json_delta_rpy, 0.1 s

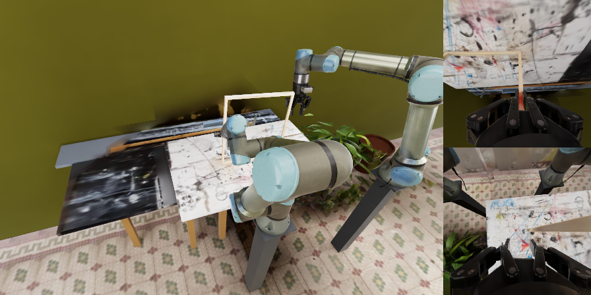R 398 49 272, -23 5 -97, 17 98 1, 52. L 413 464 220, 69 -11 -71, 17 99 1, 12. Camera -430 807 929, 70 -27 -66, -35 -94 1

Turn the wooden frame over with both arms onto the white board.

{"right": {"position": {"x": 4.0, "y": 17.4, "z": -1.4}, "rotation": {"roll": 1.0, "pitch": 5.1, "yaw": 0.1}, "grip": 0.60}, "left": {"grip": 0.00}}
